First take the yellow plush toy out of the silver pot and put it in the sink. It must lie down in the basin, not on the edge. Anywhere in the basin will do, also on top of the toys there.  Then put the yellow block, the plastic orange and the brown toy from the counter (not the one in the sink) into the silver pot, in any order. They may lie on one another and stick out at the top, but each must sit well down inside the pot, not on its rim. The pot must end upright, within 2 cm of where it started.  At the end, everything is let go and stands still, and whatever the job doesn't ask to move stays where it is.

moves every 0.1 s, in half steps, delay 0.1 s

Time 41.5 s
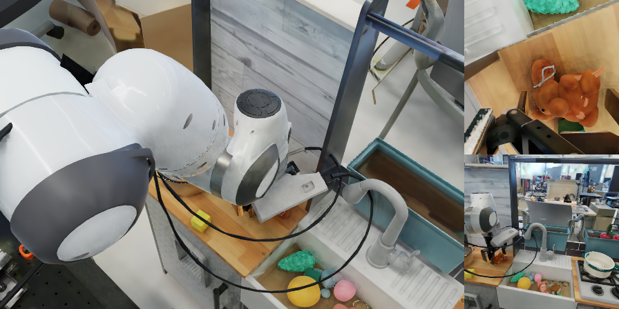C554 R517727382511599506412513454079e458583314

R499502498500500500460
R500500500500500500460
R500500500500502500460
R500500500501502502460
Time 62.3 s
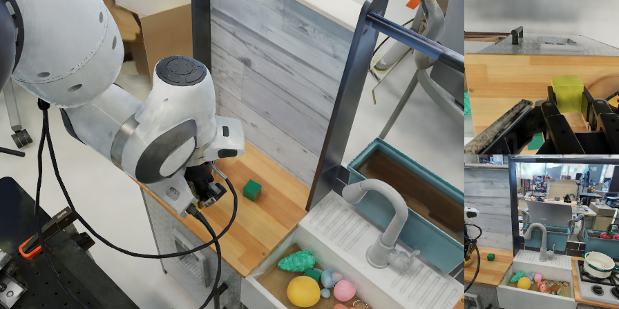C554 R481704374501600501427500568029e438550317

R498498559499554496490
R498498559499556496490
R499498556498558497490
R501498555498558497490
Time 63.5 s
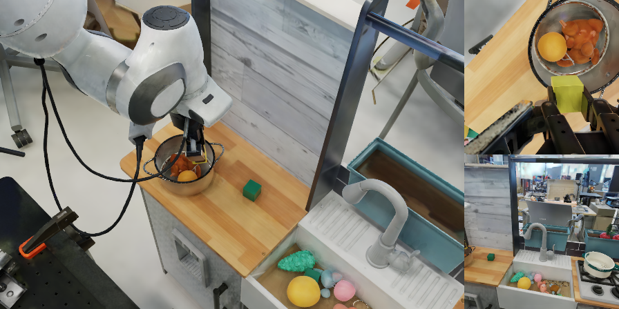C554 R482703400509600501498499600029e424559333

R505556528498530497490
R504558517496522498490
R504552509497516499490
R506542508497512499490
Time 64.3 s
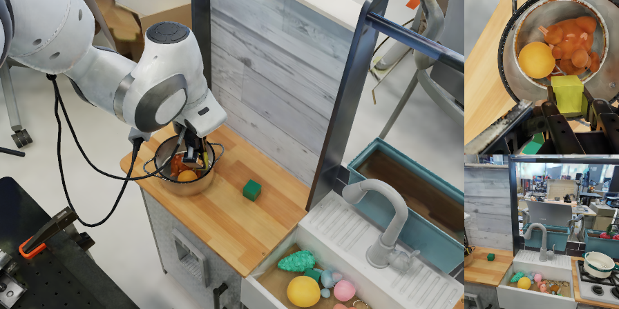C554 R482716403510599498509501600029e423571338

R501516504502506499490
R501518502502506499490
R501514502502508499490
R501508504502508499490
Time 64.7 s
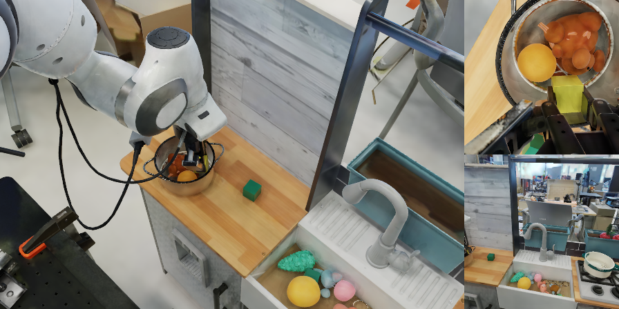C554 R482719403510599498509501600029e423573339

R502504506502506499490
R503500508502506499490
R502498506502506499490
R502498506502506499514
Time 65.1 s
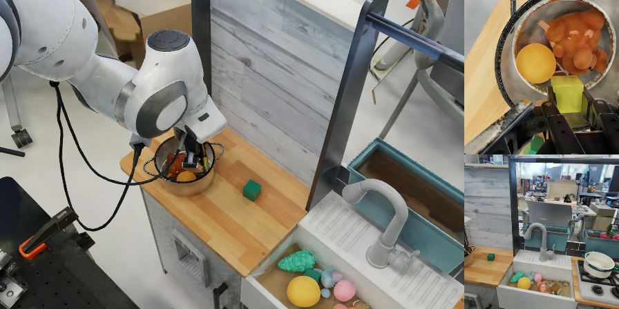C554 R482719403510599498510501600029e423574339

R501498504502506499509
R499500503500504500509
hold
hold
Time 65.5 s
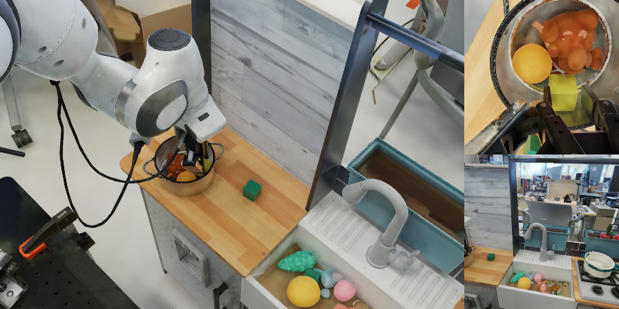C554 R482719404510600499512500599037e423574339

hold
hold
hold
hold
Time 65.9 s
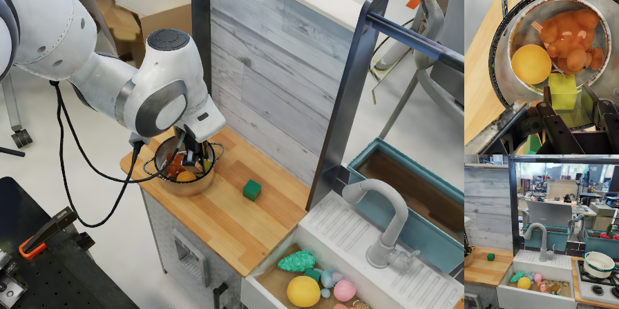C554 R482719404510599498512500599037e423574339

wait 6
R492482496
R486466493
R482442491
R478420488
R477406484498500501516
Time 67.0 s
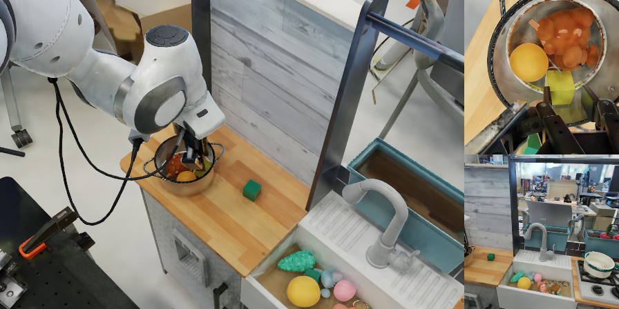C554 R482716405511599499512500599037e422571339

R479398480499500503516
R481398475499500503526
R483400471498500501516
R485402467497500502526
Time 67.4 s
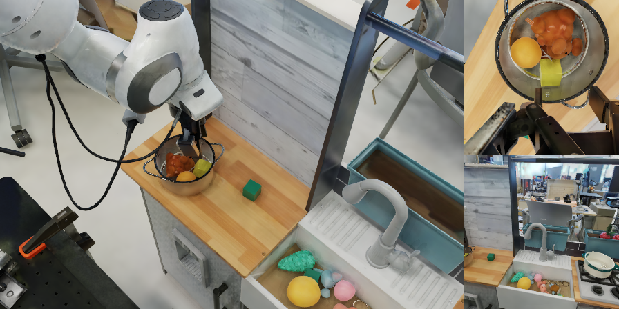C554 R481702406511599500512499599060e419562336

R484404465497498502519
R485412467497498502519
R485420467498496501510
R486444468497496499509
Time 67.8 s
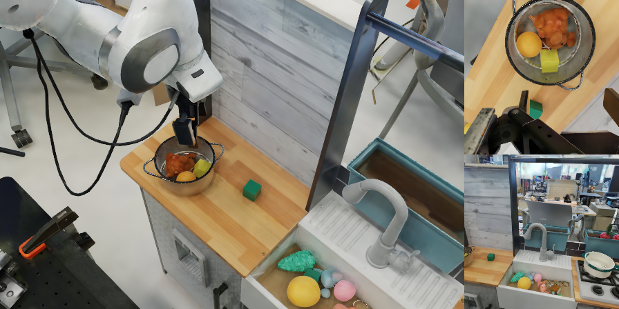C554 R481690405510600500514499599088e417554333

R487466470496494501500
R488482472494494499500
R491488475494494499500
R492490477496494498500
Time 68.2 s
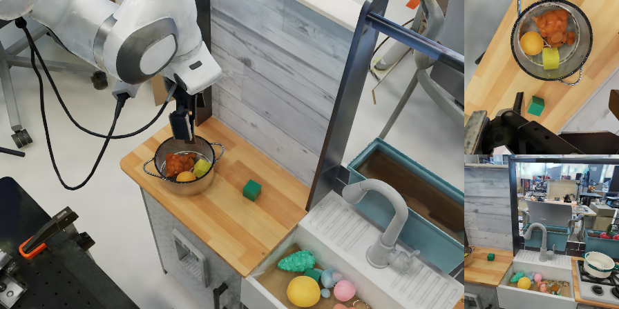C554 R480687404509600500514499599088e416550331

R493490478496494498500
R493488483
R496488491
R498492497
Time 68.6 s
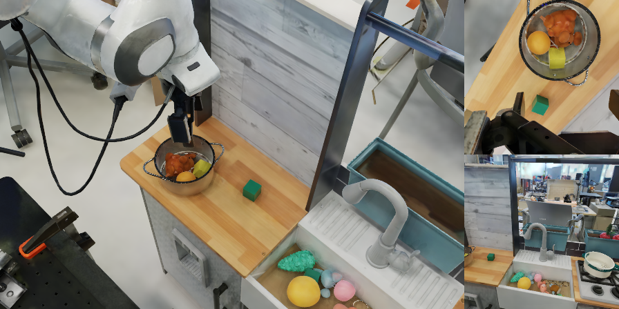C554 R479686401510599498511501599088e416549330

hold
hold
R501504502
R502504503
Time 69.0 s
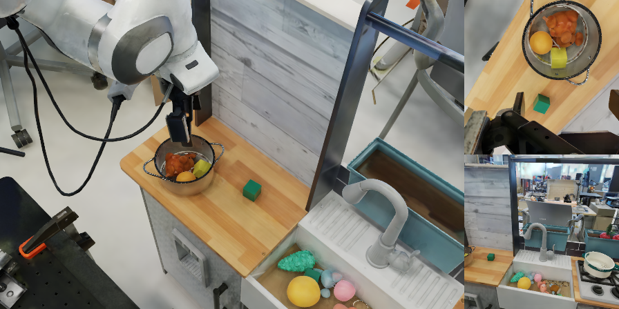C554 R479686400510599498511501599088e416548329

R503504505
R503504505
R503504505
R503504505
R503504505
R503504505
R503504505
R502504503
R502504503
R502504503
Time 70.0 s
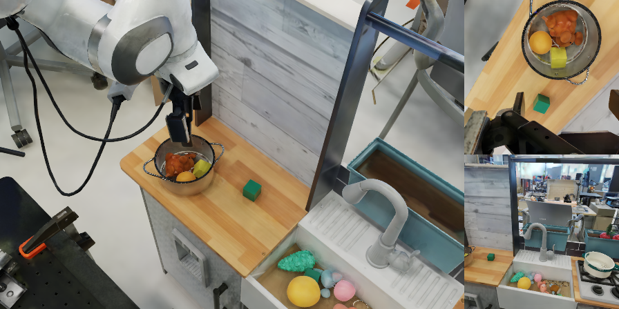C554 R479686401510599498512501599088e416548329

hold
hold
hold
hold
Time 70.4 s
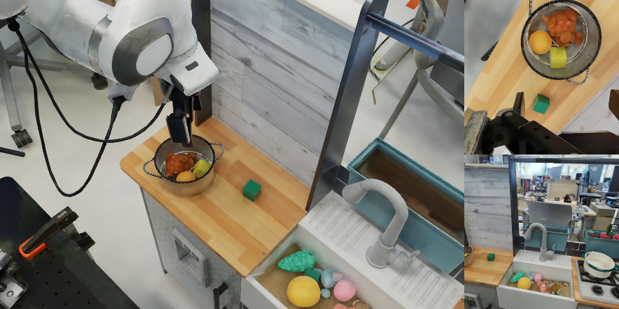C554 R479686401510599498511501599088e416548329

hold
hold
hold
hold
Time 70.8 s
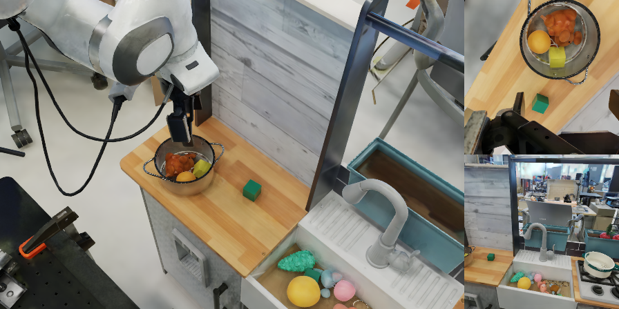C554 R479686401511599498511500599088e416549330

hold
hold
hold
hold
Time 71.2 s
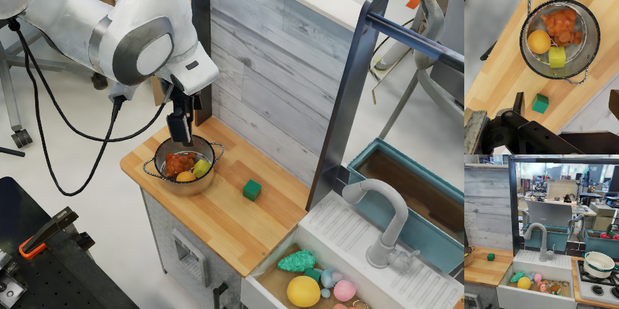C554 R479686401511599498511500599088e416549330

hold
hold
hold
hold
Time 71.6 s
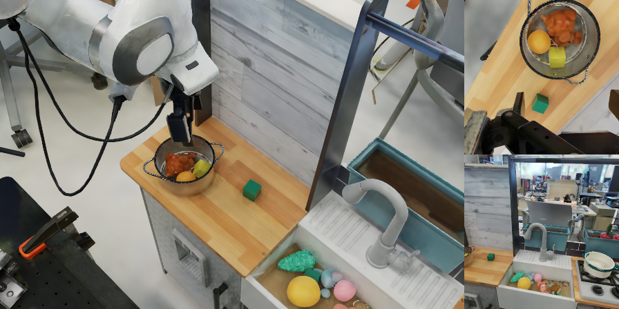C554 R479686401511599498511500599088e416549330

done
